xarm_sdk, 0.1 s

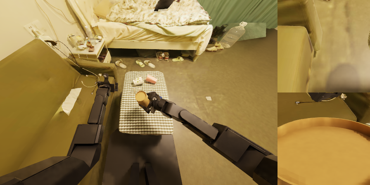R 431 -8 163, 52 77 -37, 85 -49 18, 80. L 608 260 101, 84 7 -53, 0 -99 -14, 99. Base. Camera 218 23 617, 51 0 -86, 0 -100 0
right.set_servo_cartesian([431.4, -8.2, 163.2, 154.8, -65.7, 83.1])
right.set_gripper_position(683)
left.set_servo_cartesian([608.5, 260.5, 101.2, -165.7, -56.5, -11.9])
left.set_gripper_position(842)
base.move(0.0, 0.0, 0.0)

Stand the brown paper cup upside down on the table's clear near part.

right.set_servo_cartesian([414.3, -6.1, 135.6, 150.3, -75.9, 84.5])
right.set_gripper_position(668)
